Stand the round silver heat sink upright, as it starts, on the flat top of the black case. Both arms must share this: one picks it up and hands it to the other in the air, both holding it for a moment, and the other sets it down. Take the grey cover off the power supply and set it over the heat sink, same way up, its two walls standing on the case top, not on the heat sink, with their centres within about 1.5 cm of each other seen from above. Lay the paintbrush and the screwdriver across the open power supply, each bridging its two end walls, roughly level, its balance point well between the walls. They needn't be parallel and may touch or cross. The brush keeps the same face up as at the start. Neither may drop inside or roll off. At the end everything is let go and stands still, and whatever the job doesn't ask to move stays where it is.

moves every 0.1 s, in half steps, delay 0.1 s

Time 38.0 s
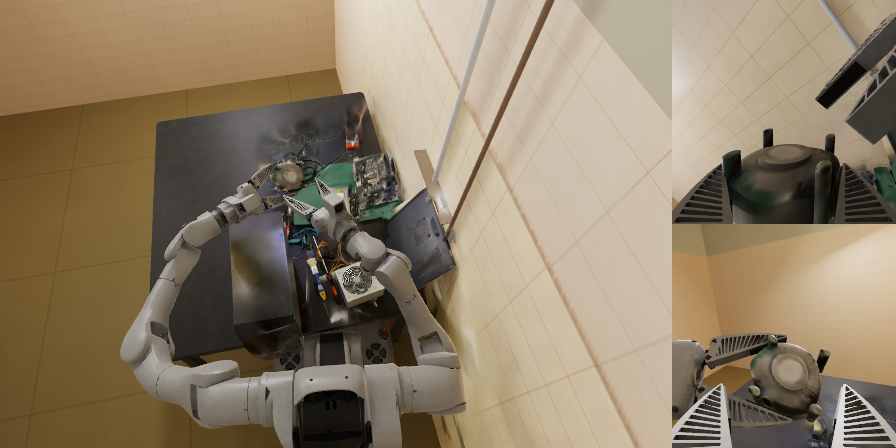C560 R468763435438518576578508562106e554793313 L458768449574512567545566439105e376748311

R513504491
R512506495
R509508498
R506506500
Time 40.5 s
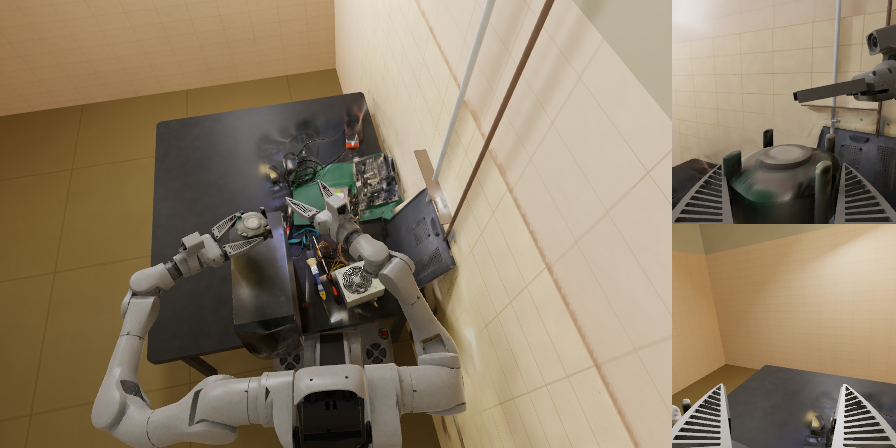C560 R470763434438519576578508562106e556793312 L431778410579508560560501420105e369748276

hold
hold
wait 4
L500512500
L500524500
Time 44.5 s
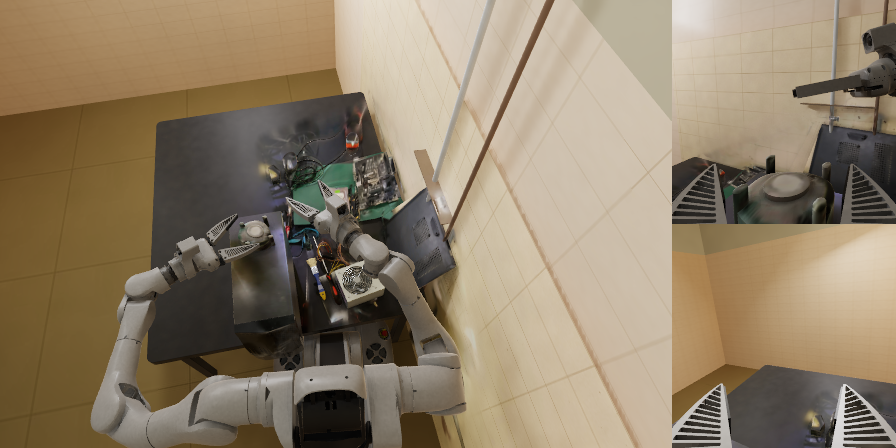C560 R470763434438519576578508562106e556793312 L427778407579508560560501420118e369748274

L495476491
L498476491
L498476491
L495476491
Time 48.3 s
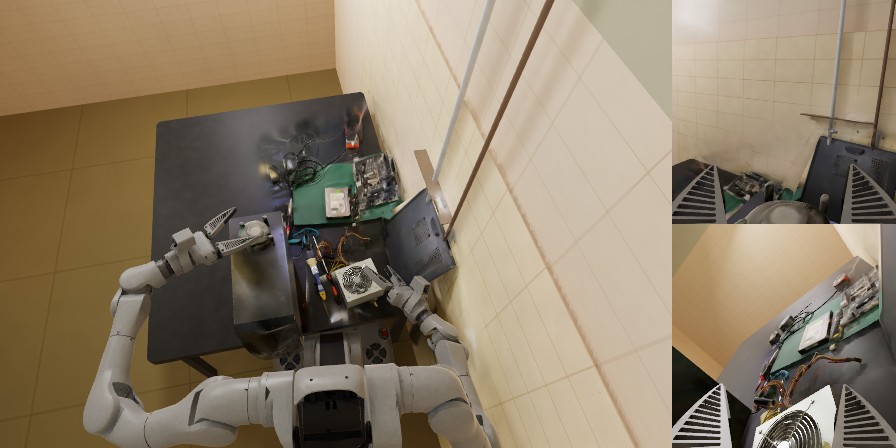C560 R530845406443522579569565532106e573792259 L430770410579506560561492421118e368744276

L545482556488498486500e504510547
L555478561488498486500e504508554
L566482559484500487500e505504559
L574480555482504489500e506498566
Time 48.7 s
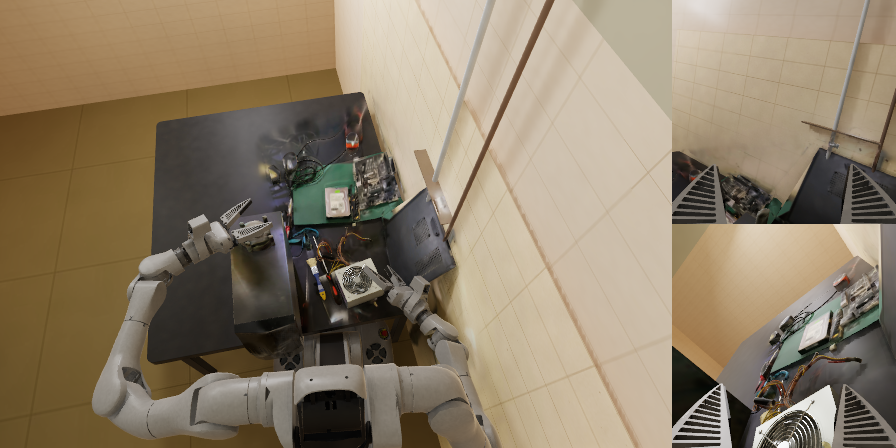C560 R530845406443522579569565532106e573792259 L442770420580506560559476423118e369746286

L583482550481506493500e507492570
L586484545480506499500e507486570
L592486534480508501500e509478569
L593494523478508505500e510470570
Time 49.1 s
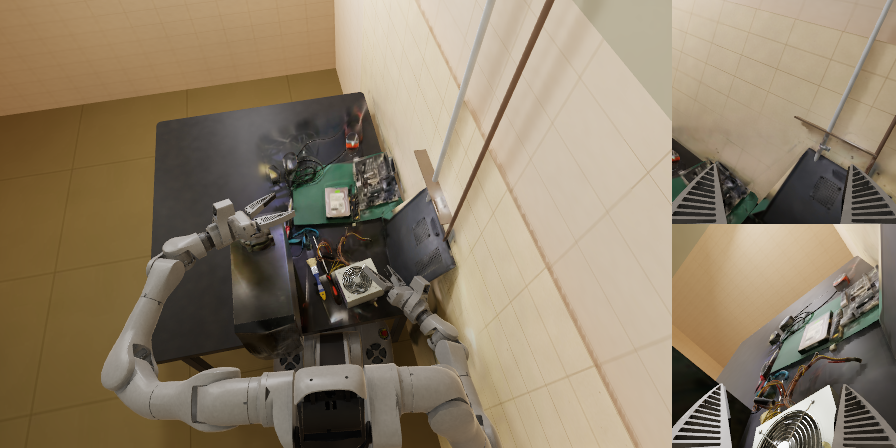C560 R530845406443522579569565532106e573792259 L461772427583513553554461425118e371744299

L589498511479510510500e510462567
L581502499480512514500e512454566
L570508490480512520500e511448562
L557510483481510524500e511444556
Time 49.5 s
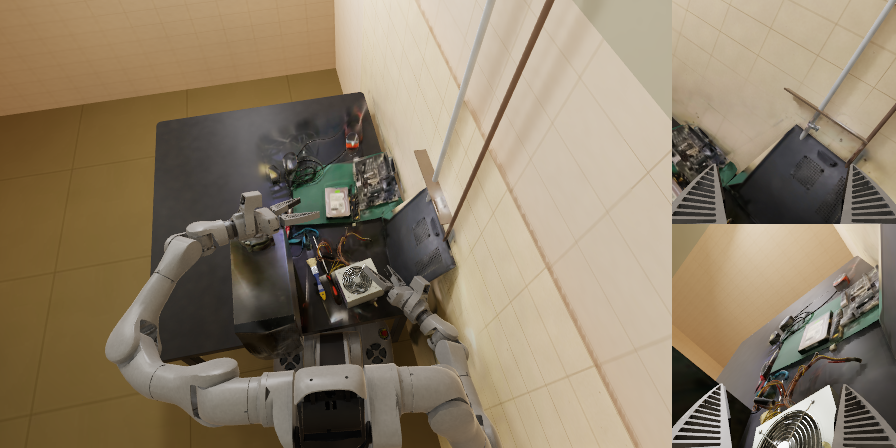C560 R530845406443522579569565532106e573792259 L478778425585531542552452429118e373736312

L543514476484510524500e512442548
L528518471485510526500e512440542
L512518468488510529500e512440535
L500516469489508528500e511440528
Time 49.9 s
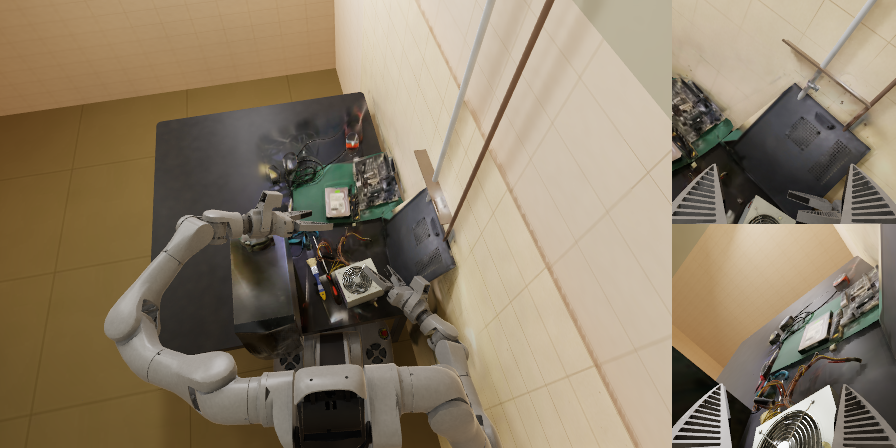C560 R530845406443522579569565532106e573792259 L485786417580551530556452432118e375726320

L490516469491506526500e510444523
L481512474492506525500e509450516
L478508477495504522500e509458513
L479506484497502518500e507466508
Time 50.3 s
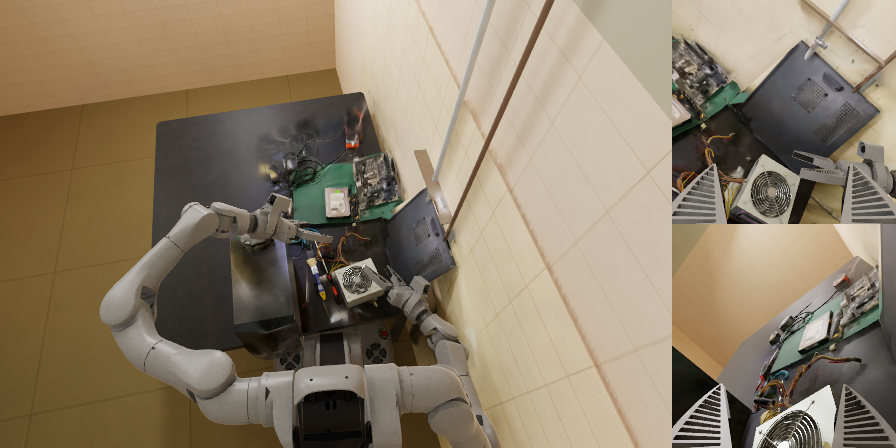C560 R530845406443522579569565532106e573792259 L482791410572566522561457433118e377716324

L482504489498502513500e505474506
L486500496499502508500e504484505
L494498502e503492503
L497498505
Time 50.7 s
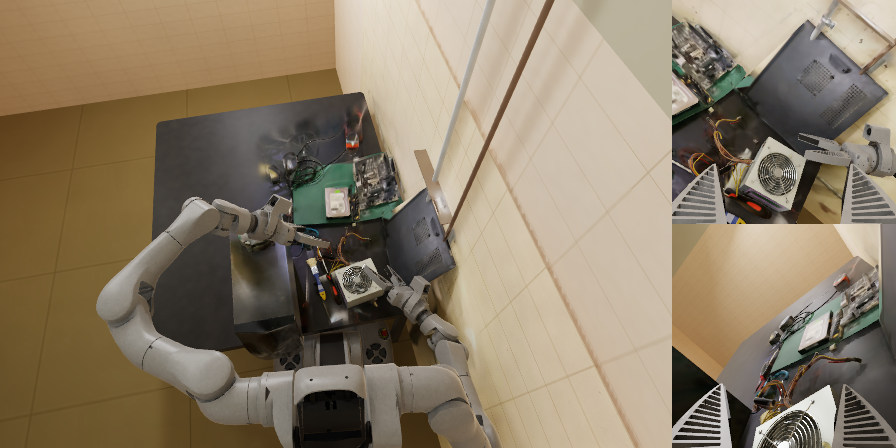C560 R530845406443522579569565532106e573792259 L480792407568571520562459433118e378712325

L497500505
L497500505
L497502505
L497502505
L498502504
L498502504
L498502504
L498500504
L498500504
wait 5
L510506499e505500506
L539520490498506504500e519500526
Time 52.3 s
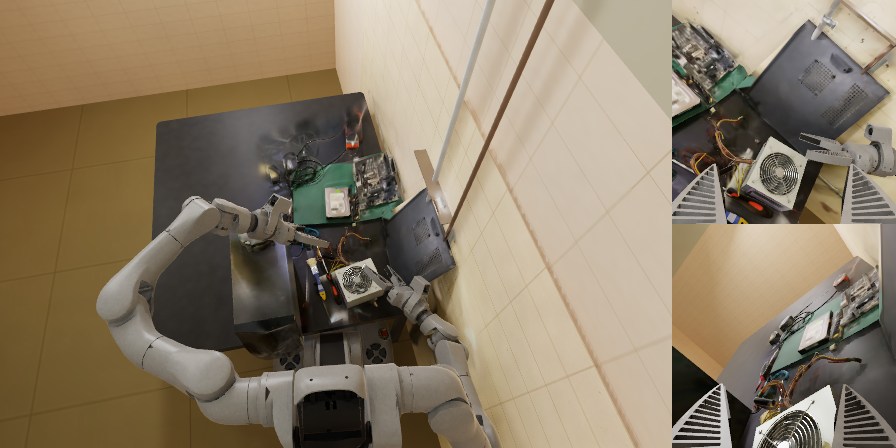C560 R530845406443522579569565532106e573792259 L479793408567572521563460433118e379712327

L581536475499514508500e539498551
L611556460500520513500e560492570
L626570444501524520500e580486581
L627582430504528526500e603478586
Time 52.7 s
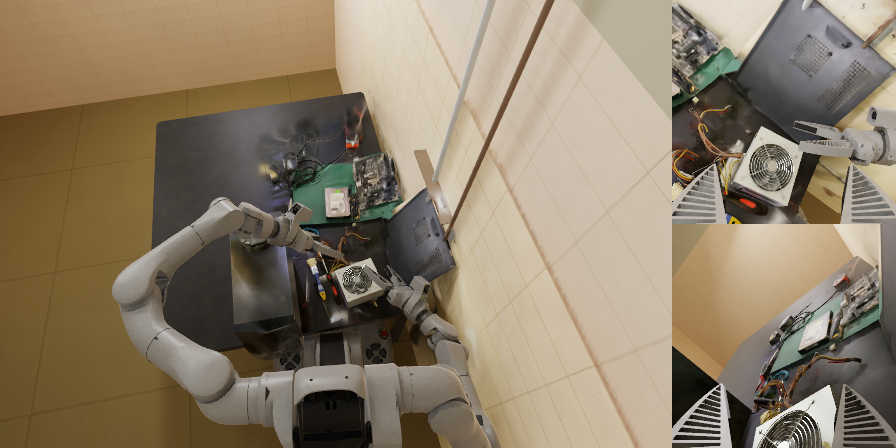C560 R530845406443522579569565532106e573792259 L497806400560579512559466427118e390711338

L609596422507530533500e620472581
L574604423513528539500e634464570
L536606432518528545500e639460555
L497600450522528547500e642460539
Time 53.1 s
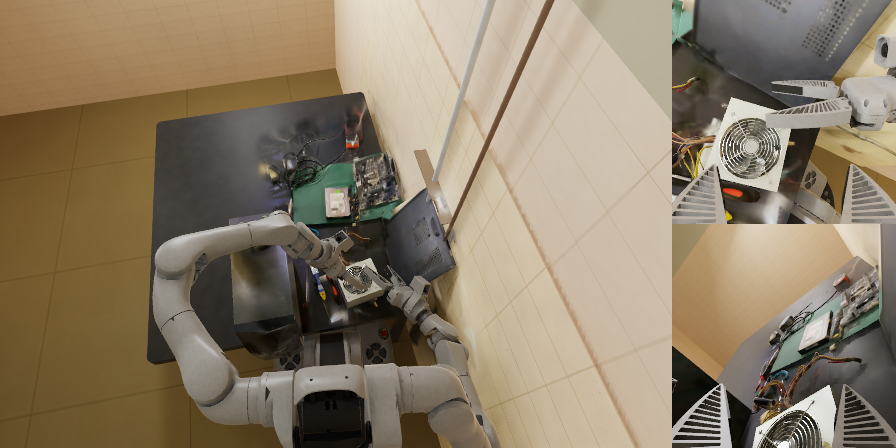C560 R530845406443522579569565532106e573792259 L509830385537593509552487415118e414706351

L465586472525524547500e635462522
L444564496526520546500e621466509
L439542512525518539500e602472499
L449524520522514529500e574480494
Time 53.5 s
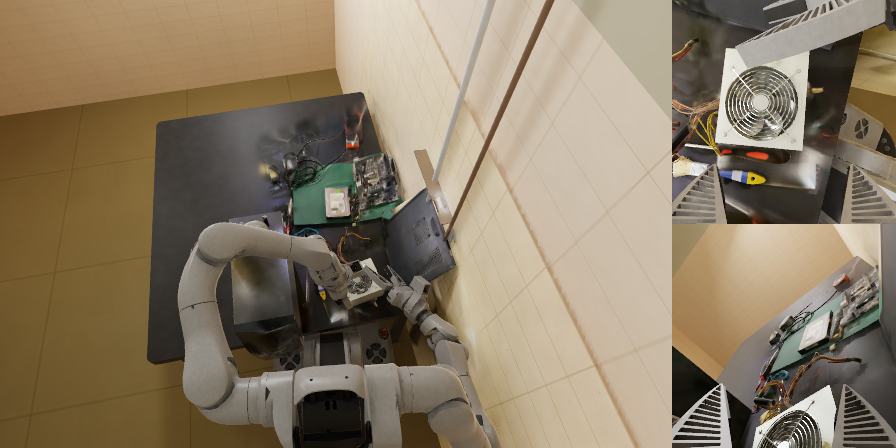C560 R530845406443522579569565532106e573792259 L496846383507597522539518409118e436700355

L470508518513508515500e544486493
L493502504504504505500e519494497
hold
L505500493
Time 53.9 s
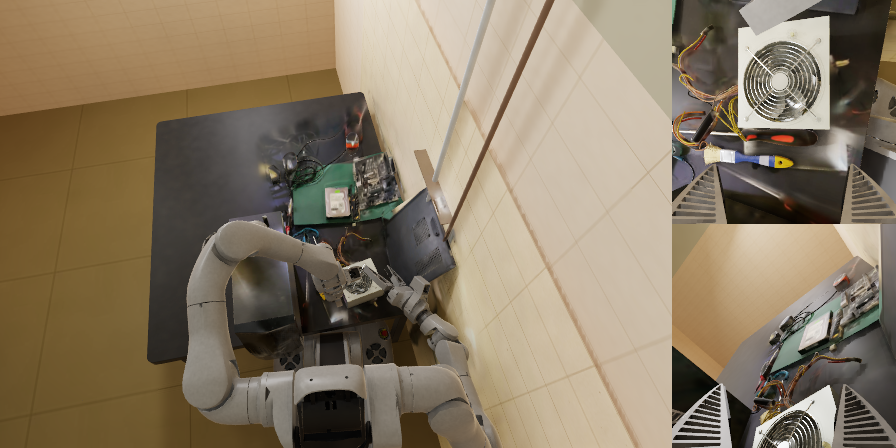C560 R530845406443522579569565532106e573792259 L492847385501596528534526410118e443698354

L505500493
L505502493
L503502495
L503502495
L503502495
L503502495
L503502495
L503500495
L502500496
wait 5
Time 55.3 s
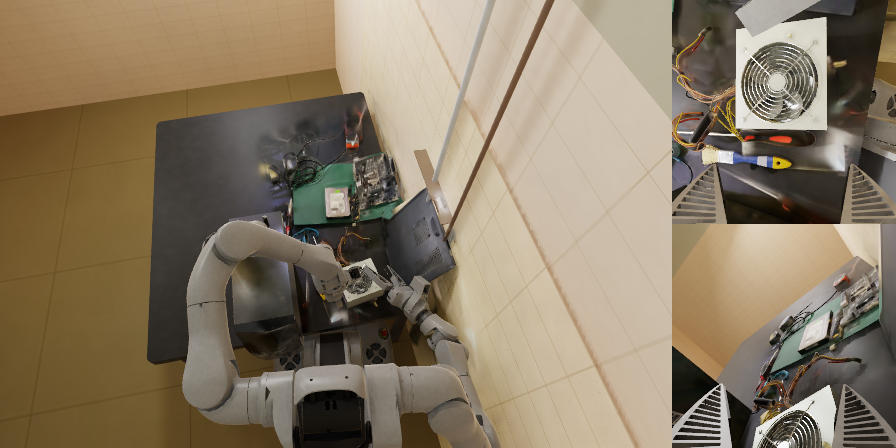C560 R530845406443522579569565532106e573792259 L493847385501596527534525409118e443698354

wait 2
R498510501500500500472 L500512503500500500462
R500520503500500500472 L501524507500500500462
R497524505500500500488 L498530513501500502479
R495522507 L499530511
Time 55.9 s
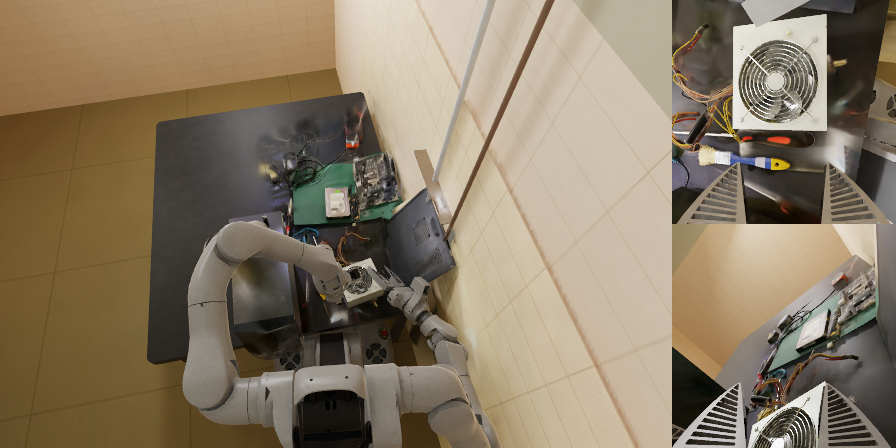C560 R531848406443522579569565531076e573792260 L493850385501596527534525409077e444700355

R495522507 L499530511
R495522507 L500532513
R494520505 L499528511
R494520505 L501528510
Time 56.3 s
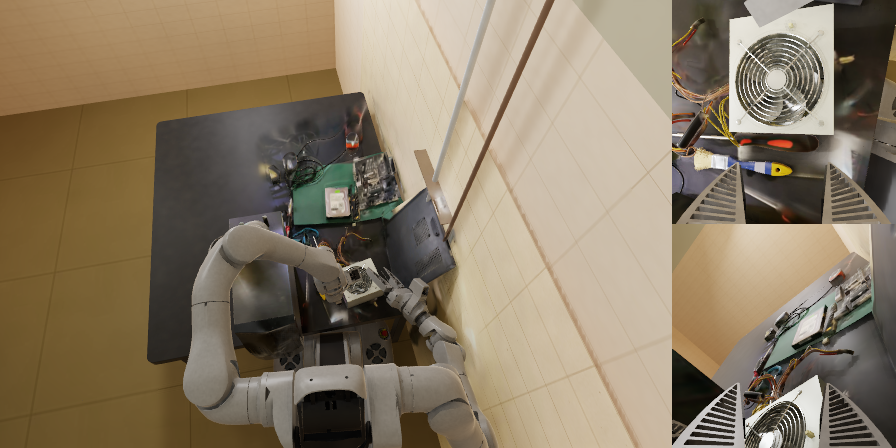C560 R531853407443522579569565531077e571793262 L493855387501596527534525409078e446705355

R494522505 L501530510
R495522507 L499532511
R495522507 L499530511
R495522507 L499530511
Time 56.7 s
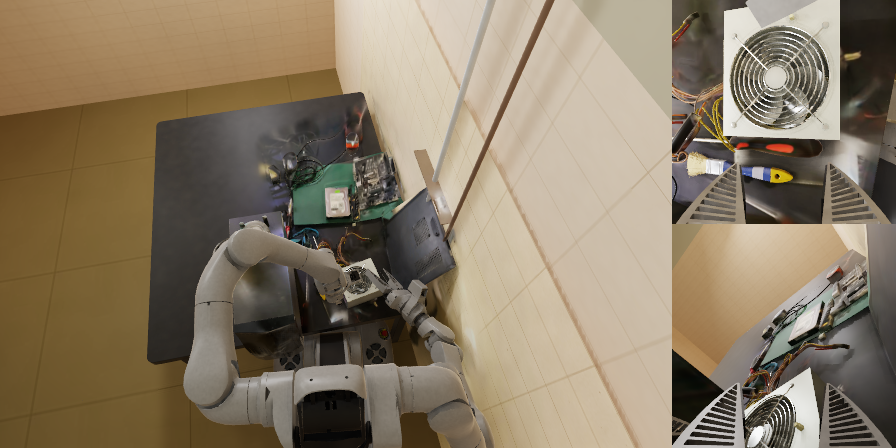C560 R531857407443522579569565531077e569795264 L493861389501596527534525409078e447709356

R494522505 L501532510
R494516505 L501524507
R495516504 L502522509
R494518502 L503526513
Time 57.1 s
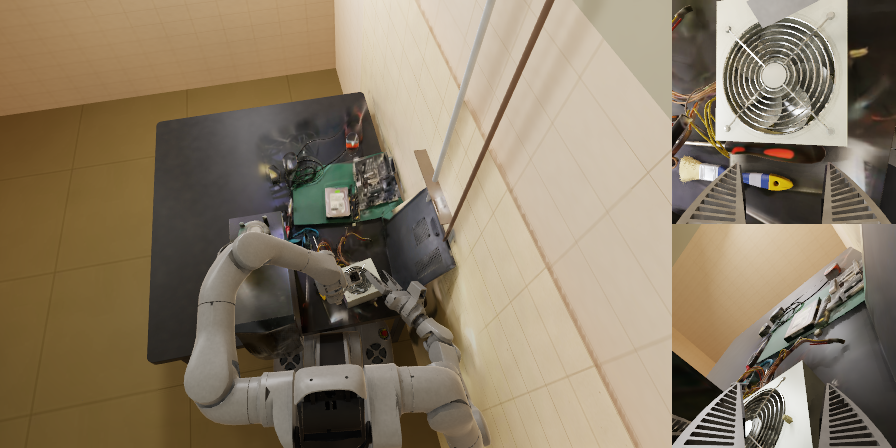C560 R530861408443522579569565531077e568795267 L493866390501596527534525409078e449713356

R493522501 L503530513
R494514502 L505522509
R491508502 L509514508
R489506499 L512510511
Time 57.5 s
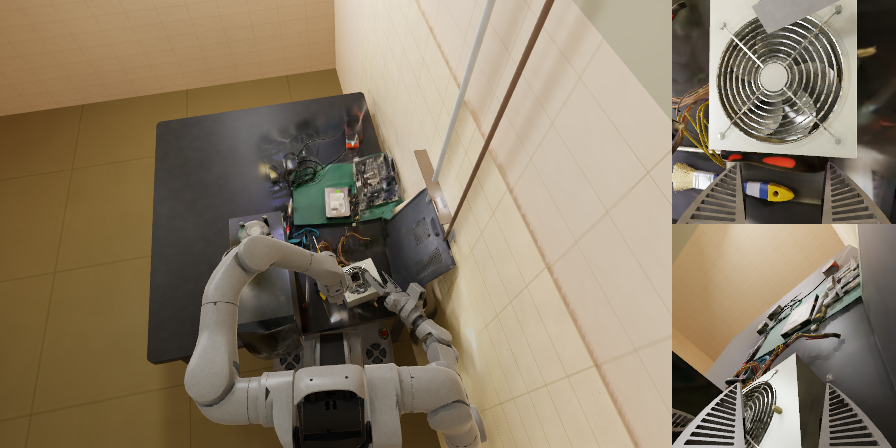C560 R530864408443522579569565531077e567796268 L494870392501596527534525409078e451717355

R486504499 L511506509
R486502499 L508504506
R486500499 L507502505
R489500499 L507500505
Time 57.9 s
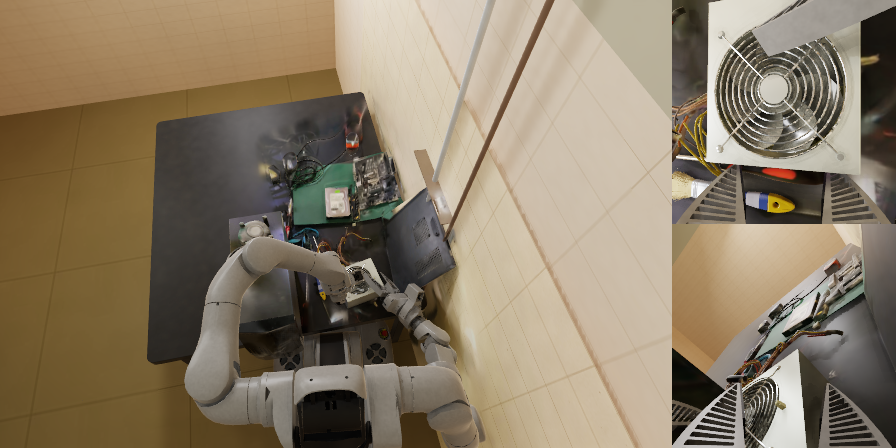C560 R528865407443522579569565531077e566796268 L497871393501596527534525410078e453718355

R490500498 L504500505
R489502496 L507500505
R485502495 L508500503
R484504493 L510500505
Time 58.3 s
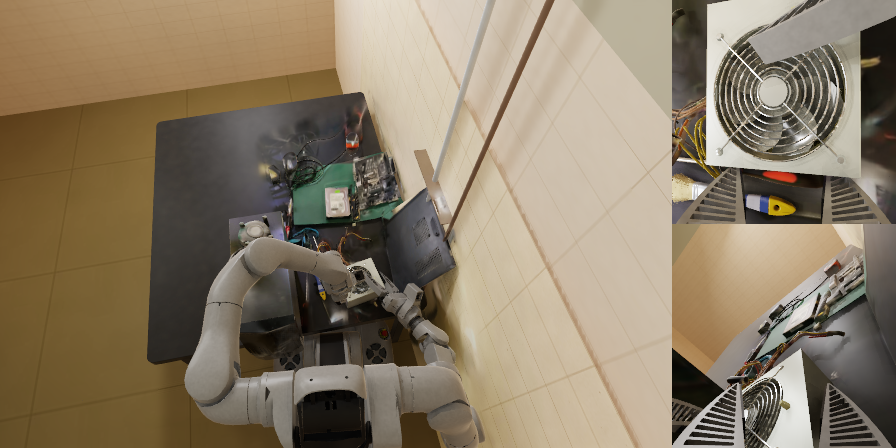C560 R528864407444522580569565531078e565796268 L497871394500596527534526409078e455718355

R482504492 L512498505
R482504492 L514498504
R482504492 L514498504
R482504492 L514498504
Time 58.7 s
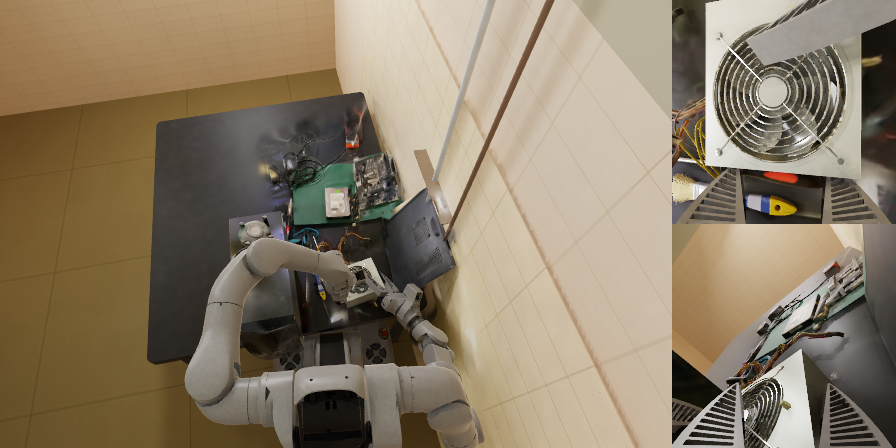C560 R528864407444522580570565531078e565796268 L497871394500596527533526409079e455719354

R482502492 L513496502
R482500492 L513494502
R482496492 L514490504
R482496492 L514488504
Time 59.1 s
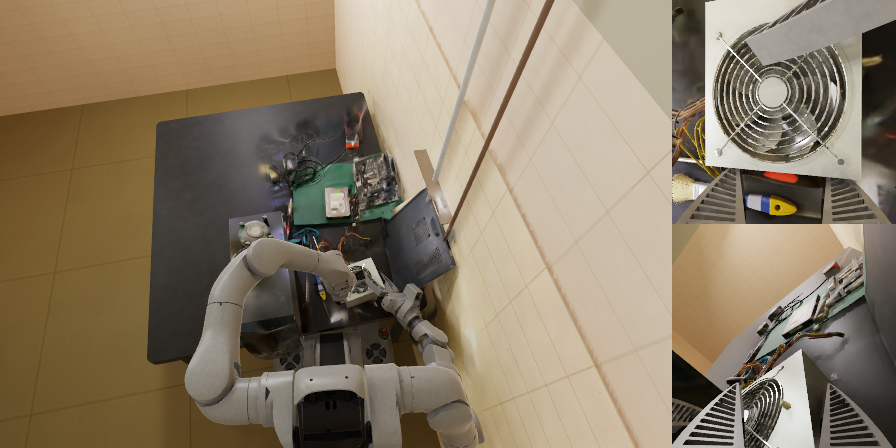C560 R528864407445522580570564531079e565796267 L497871394499596527534526409079e455718354

R484494490 L514486504
R485492492 L514484504
R486488493 L517480504
R486486493 L518478506
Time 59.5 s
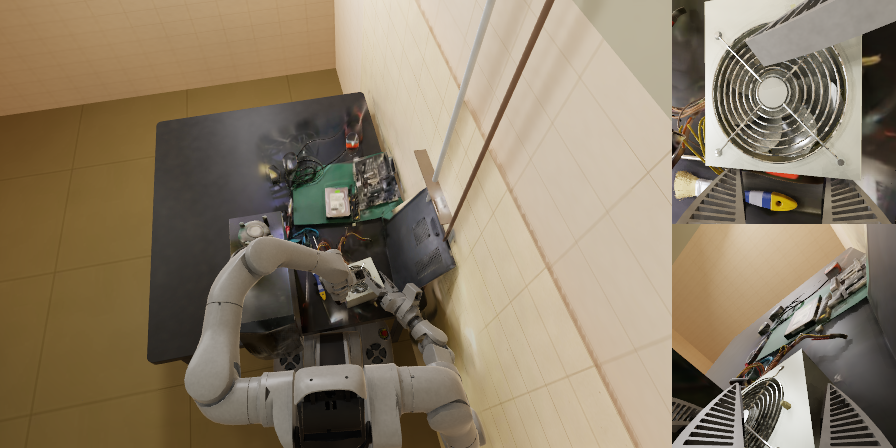C560 R527862407444522580570564531079e566796266 L496869394499596527534526409079e455717354

R486480493 L517472504
R485474492 L517466504
R485484492 L517474504
R487484490 L517474504
